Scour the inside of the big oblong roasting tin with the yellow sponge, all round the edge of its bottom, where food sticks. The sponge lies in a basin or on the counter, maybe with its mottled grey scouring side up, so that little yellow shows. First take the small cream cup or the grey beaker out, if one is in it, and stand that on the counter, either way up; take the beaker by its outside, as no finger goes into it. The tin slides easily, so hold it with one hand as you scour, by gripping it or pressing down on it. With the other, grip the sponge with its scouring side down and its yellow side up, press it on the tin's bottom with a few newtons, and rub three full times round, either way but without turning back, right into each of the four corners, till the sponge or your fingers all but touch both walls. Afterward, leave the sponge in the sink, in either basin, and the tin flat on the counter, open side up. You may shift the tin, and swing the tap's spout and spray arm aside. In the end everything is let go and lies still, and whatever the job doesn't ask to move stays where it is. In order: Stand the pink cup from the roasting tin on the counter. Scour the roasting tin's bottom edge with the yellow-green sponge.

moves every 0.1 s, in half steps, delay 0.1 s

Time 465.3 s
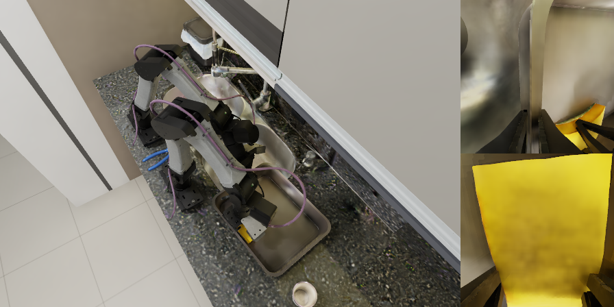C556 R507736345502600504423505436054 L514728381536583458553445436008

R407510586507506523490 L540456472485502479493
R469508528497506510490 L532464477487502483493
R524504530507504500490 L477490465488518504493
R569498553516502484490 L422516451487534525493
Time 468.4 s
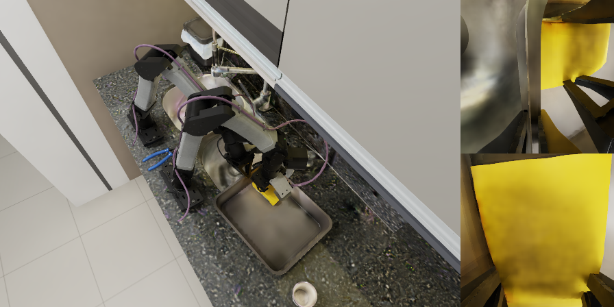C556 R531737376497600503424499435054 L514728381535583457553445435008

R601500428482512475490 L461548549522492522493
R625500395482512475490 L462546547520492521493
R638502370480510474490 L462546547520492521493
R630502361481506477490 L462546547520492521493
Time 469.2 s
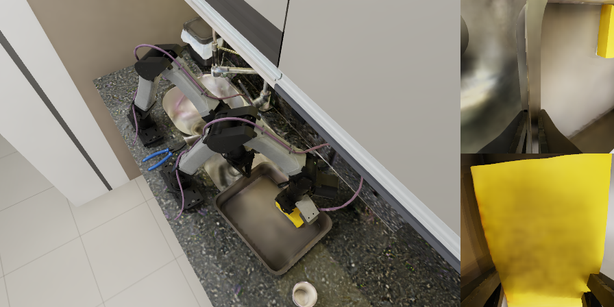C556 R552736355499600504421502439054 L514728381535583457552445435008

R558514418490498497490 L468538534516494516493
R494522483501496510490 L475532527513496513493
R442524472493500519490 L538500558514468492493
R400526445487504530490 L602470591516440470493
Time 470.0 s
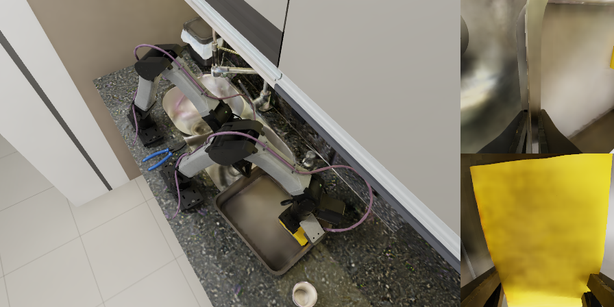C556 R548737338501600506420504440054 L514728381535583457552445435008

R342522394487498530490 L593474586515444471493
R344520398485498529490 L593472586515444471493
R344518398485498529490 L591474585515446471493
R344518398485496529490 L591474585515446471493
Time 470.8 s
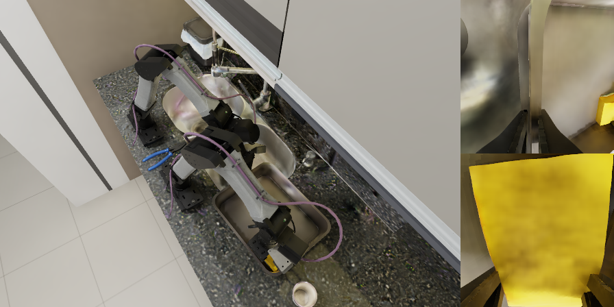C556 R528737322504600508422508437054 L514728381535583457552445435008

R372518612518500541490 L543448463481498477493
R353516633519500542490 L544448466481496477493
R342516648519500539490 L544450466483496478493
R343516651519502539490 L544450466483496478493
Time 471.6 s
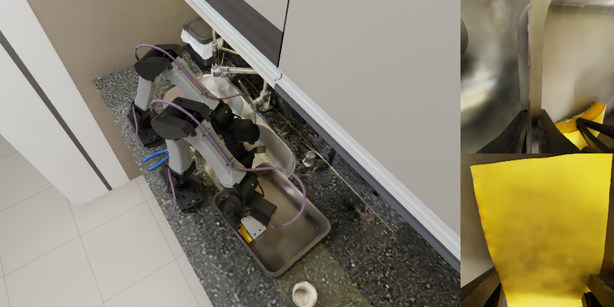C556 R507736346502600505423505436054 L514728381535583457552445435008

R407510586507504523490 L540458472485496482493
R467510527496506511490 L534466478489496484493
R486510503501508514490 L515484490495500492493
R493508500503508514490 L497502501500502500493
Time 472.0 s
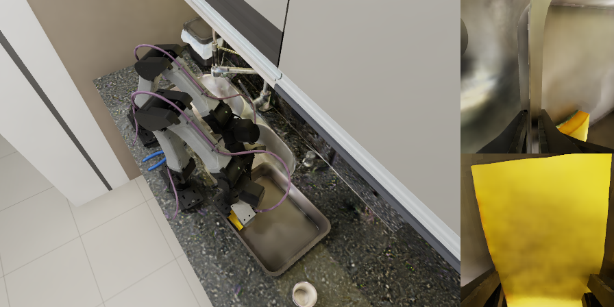C556 R502737354503600503424504435054 L514728381535583457552445435008

R491508504502508513490
R487508506501508510490
R485510505499508509490
R485510505499508506490
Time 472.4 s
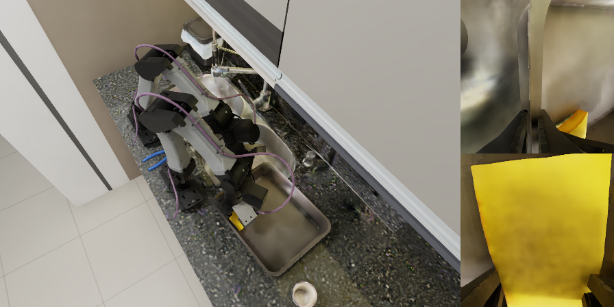C556 R502737354500600505424503435054 L514728381535583457552445435008

R485510505499506506490
R485508505499506506490
R485510505499506506490
R485510505499506506490
R485510505499506506490
R485510505499506506490
R485508505499506506490
R485510505499506506490
R485510505499506506490
R497490501499506506490
R509470496498506508490
R511456497499506506490 L498502499500502500520
R507444500498506503490 L497502501502500501520
R499436502 L495506504503500502540
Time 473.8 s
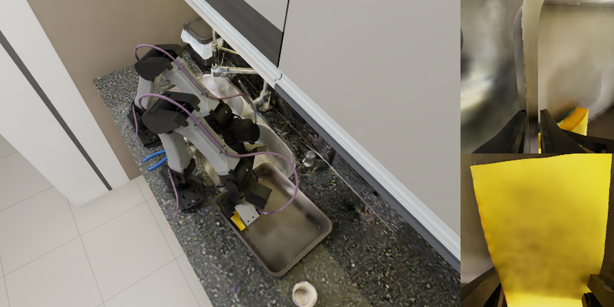C556 R503735354498600505423502436054 L515727380537581454549441436019

R495432504 L484518519511498509527
R498428503 L465504540515498514516
R501428503496502500490 L445486558520500517500
R497428505 L426458581524506514500
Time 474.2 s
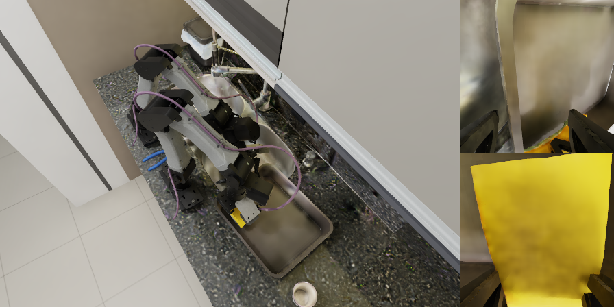C556 R503727354497600506423501437054 L515722379538578451547438437053

R494428506496504500490 L412448604527510514500
R483422555496496500490 L399468638541520513500
R473416603496486500490 L388494657553528513500
R469418645495468497490 L378516669560536517500
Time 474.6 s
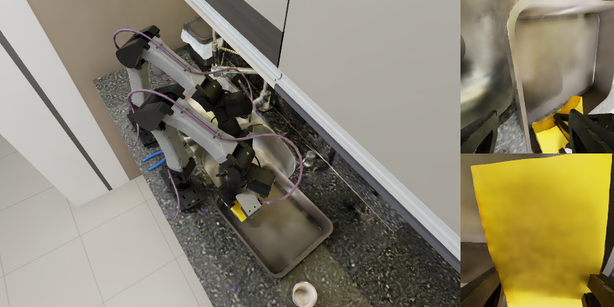C556 R503719362497600505427501431054 L509705393543578455539439431053

R466424654496462495490 L372524675563538519500
R476452661500458493490 L372522675563538524500
R489474663502458489490 L370518671562538525500
R508528647504468486490 L367516668559536530500
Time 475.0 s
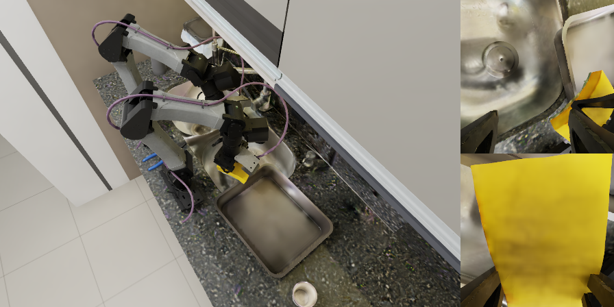C556 R499713386497600503451501413054 L499700415542585467528453416053

R530572632508478484490 L365516664554536535500
R547618598510492483490 L365512659548530540500
R556640578511500481490 L368506654542528543500
R562644567512502479490 L384498629534522541500
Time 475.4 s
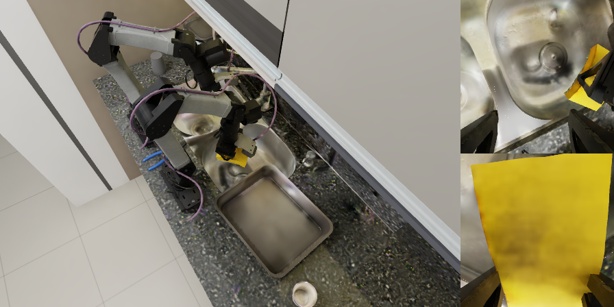C556 R498728403494600500468498405054 L488696440537591483522474406053

R572644571514502476490 L398494605526518539500
R571642568516502477490 L414500570516514535500
R568640566515502479490 L426506549509510531500
R558618555514502480490 L439514524505508531500
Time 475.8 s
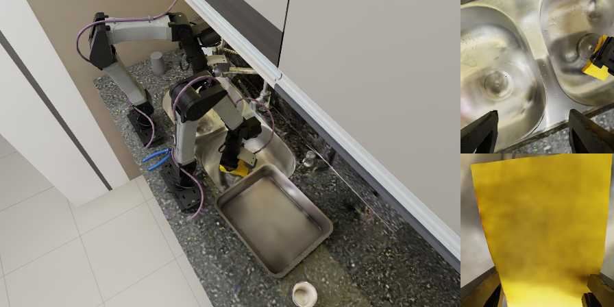C556 R500755408492600499470496405054 L480692458532595494520487403053

R548598548511502481490 L447518508501506529500
R545564541511502481490 L453520497501506526500
R542544535509504485490 L455522497501504526500
R536524529507504488490 L457522498499502525500
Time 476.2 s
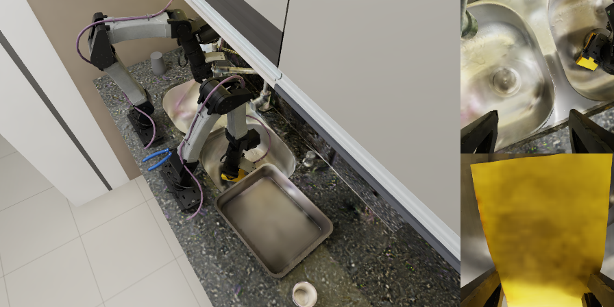C556 R501774410493600499470498404054 L479691460530595496518490402053

R529512522505504491490 L457522498499502525500
R524502519505504491536 L460520497497502524500
R522498518505504491536 L467516497498500520500
R520496517504504493523 L476512497498500515500
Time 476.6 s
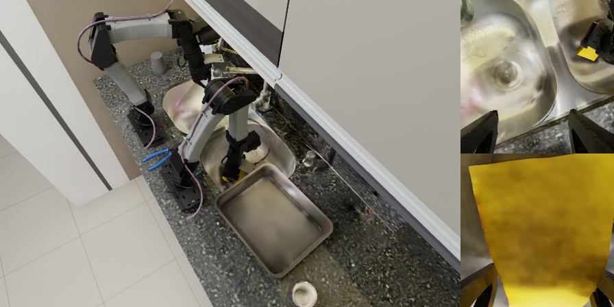C556 R502777411494600500470499405077 L476693460525597495518491402053

R517494515503504495500 L485506498498498508500
R515494514 L492502498
R515494514
R514494511
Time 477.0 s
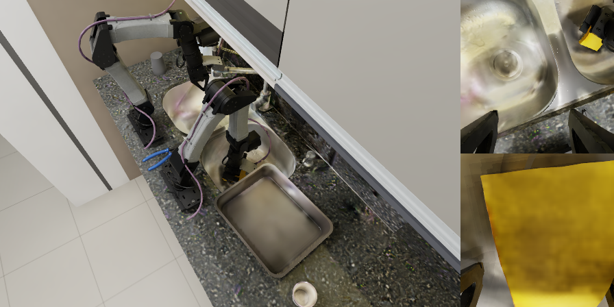C556 R504777412496600501470500405088 L473694460519598495518491402053

R508494507
R502496504
R501496503
R502496501
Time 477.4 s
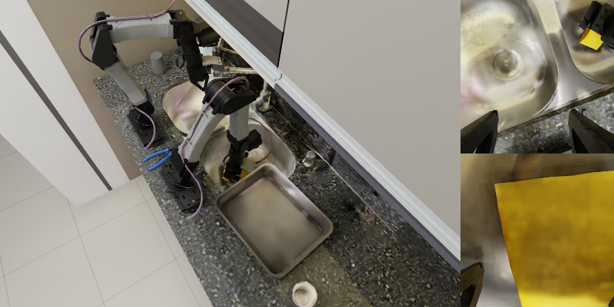C556 R505777413497600502468501405088 L473694460519598495518491402053

R502496501
R503496499
R503496499
R502496501
R502496501
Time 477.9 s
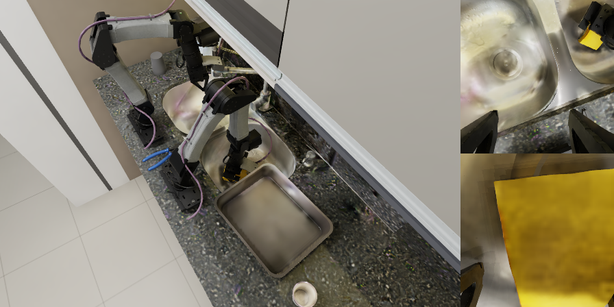C556 R504777413496600502468501405088 L473694460519598495519491402053

R503496502
hold
hold
R494486494497498501500
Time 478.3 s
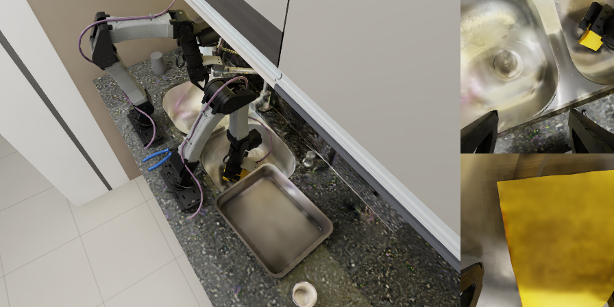C556 R505776413497600502468501405088 L473694460520598495519491402053

R489472491495498504500
R483440485494500506500
R475416480492500509500
R468388476491498511500
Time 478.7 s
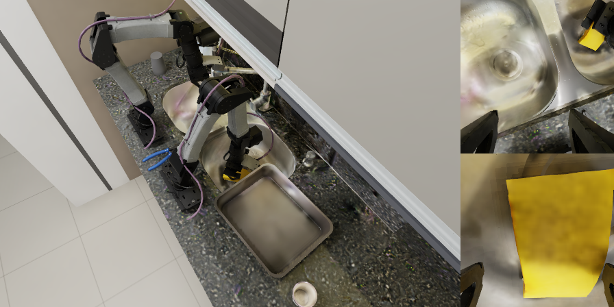C556 R505768414498600503469502405088 L473694460520598495519491402053

R462372470490500513500
R460364469489500514500
R461360472490500513500
R471378478491500511500
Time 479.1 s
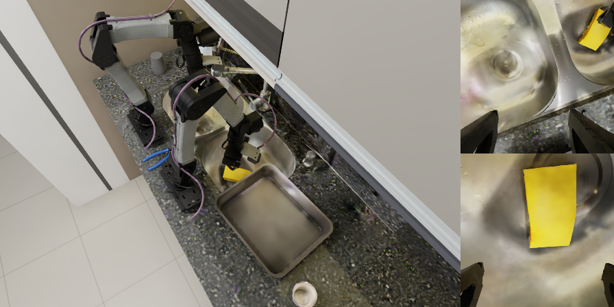C556 R505748413499600504469503405088 L473694460520598495519491402053

R475398480492500509500
R479432485492500509500
R486454489494500506500
R491476492495500504500
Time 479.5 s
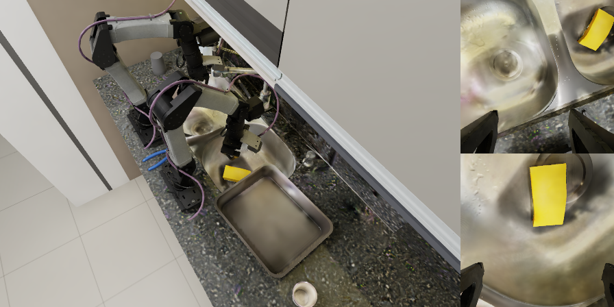C556 R504731413499600504469503405088 L473694460520598495519491402053

R496490495
R498496499
hold
R503498502
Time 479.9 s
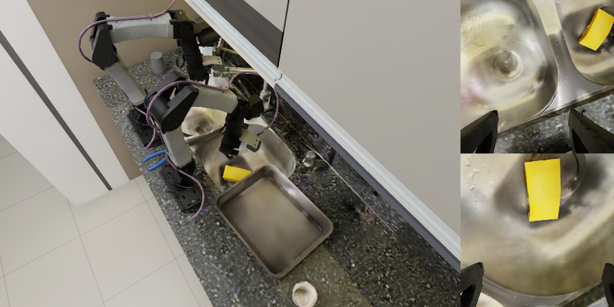C556 R502729412497600502469502405088 L473694460520598495519491402053

R505498503
R506500501
hold
hold
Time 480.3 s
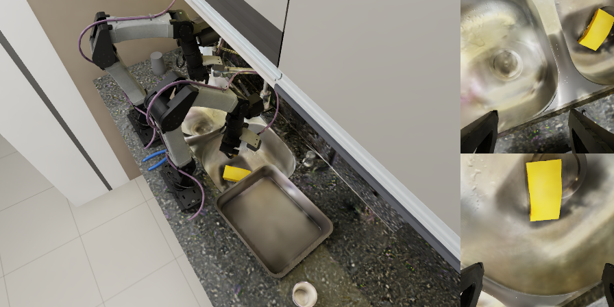C556 R503728412498600503469502405088 L473694460520598495519491402053

hold
hold
hold
hold
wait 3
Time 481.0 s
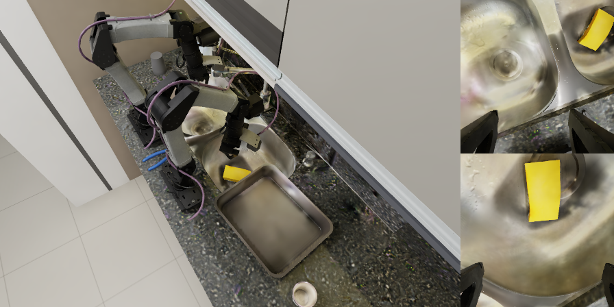C556 R503729412498600502469501405088 L473694460520598495519491402053

hold
hold
hold
hold
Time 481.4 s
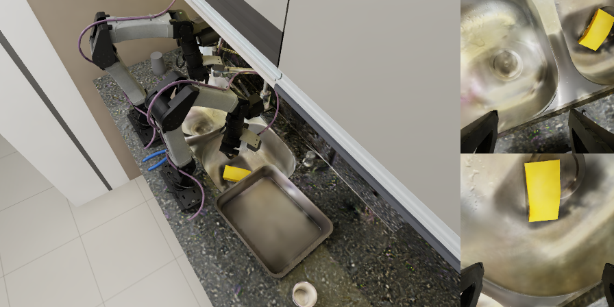C556 R503729412498600502469501405088 L473694460520598495519491402053

done
